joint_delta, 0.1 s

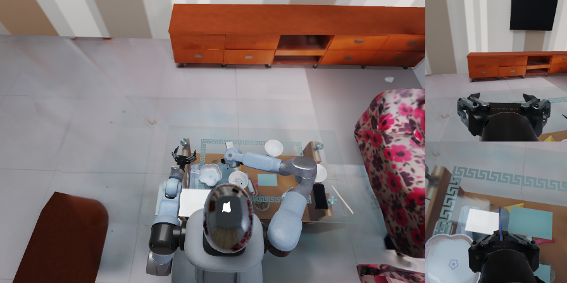R joints 14 61 -71 94 135 -22 62, 504 -44 19, 29 5 -96, 17 -99 0, 7. L joints 74 -80 -31 -116 -9 25 6, 537 205 147, 95 -16 -28, -16 -99 0, 103. Camera -97 42 1384, 48 1 -88, 3 -100 1

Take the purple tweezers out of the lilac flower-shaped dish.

R496501499498496501497493
